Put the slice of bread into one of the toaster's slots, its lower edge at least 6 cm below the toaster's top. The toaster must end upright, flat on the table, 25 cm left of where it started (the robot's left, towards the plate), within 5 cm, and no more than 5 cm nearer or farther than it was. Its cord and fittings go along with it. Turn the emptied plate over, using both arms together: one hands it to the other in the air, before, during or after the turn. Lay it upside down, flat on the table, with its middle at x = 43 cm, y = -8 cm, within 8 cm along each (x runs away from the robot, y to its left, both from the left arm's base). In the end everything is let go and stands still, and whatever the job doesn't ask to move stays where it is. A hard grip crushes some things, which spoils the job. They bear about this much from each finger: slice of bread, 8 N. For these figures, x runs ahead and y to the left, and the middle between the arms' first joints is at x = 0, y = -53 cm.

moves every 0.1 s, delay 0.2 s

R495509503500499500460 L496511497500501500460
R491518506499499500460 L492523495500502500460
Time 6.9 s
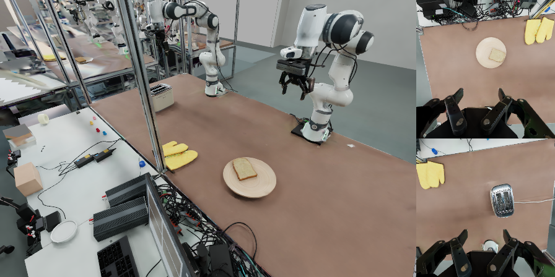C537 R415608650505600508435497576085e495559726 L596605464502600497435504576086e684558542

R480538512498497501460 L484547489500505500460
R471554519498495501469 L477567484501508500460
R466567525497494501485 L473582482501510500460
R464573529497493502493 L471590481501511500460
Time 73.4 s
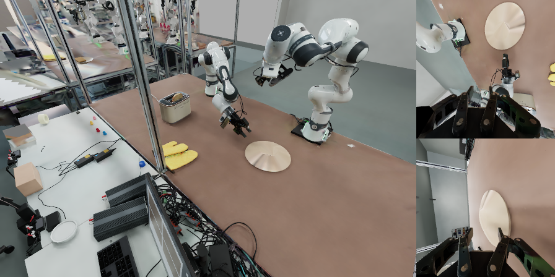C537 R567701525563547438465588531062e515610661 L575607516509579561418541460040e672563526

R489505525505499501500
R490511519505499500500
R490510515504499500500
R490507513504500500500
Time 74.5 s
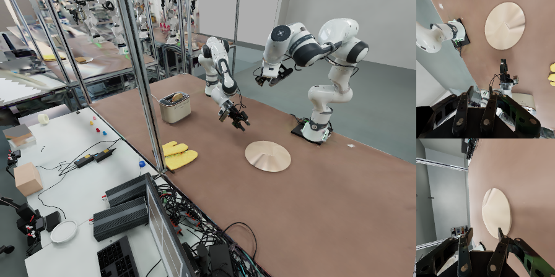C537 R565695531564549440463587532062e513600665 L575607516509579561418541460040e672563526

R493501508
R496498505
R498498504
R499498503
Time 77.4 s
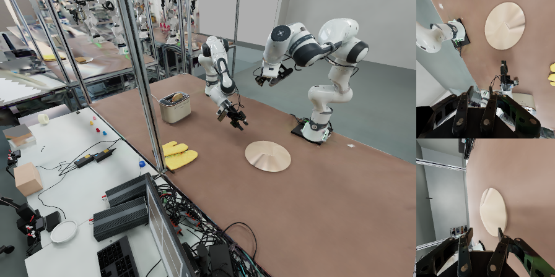C537 R563696534564550441463587534062e512598666 L575607516509579561418541460040e672563526

hold
hold
hold
hold
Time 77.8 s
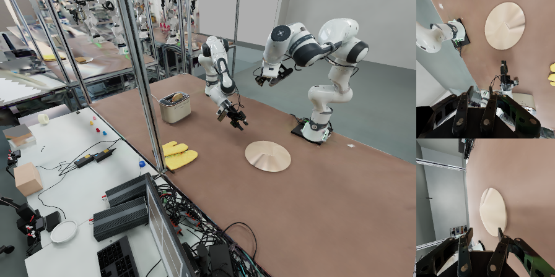C537 R563696534564550441463587534062e512598666 L575607516509579561418541460040e672563526

done
